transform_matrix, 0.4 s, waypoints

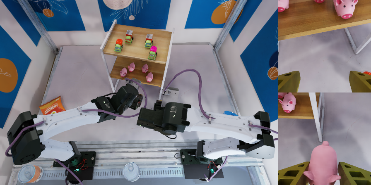R 185 -126 235, 76 -14 -63, -20 -98 -3, 32. L 273 13 177, 71 -34 -62, -44 -90 -2, 57. Camera -110 -11 850, 50 0 -87, -2 -100 -1
right matrix: 0.614 -0.199 0.763 0.185 -0.145 -0.980 -0.139 -0.126 0.776 -0.025 -0.631 0.235; gripper: 0.032
left matrix: 0.545 -0.445 0.711 0.273 -0.291 -0.895 -0.337 0.013 0.787 -0.023 -0.617 0.177; gripper: 0.057

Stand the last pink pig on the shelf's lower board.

right matrix: 0.642 -0.236 0.730 0.235 -0.166 -0.972 -0.168 -0.102 0.749 -0.014 -0.663 0.272; gripper: 0.026
left matrix: 0.451 -0.570 0.686 0.243 -0.293 -0.821 -0.490 0.005 0.843 0.019 -0.538 0.107; gripper: 0.058
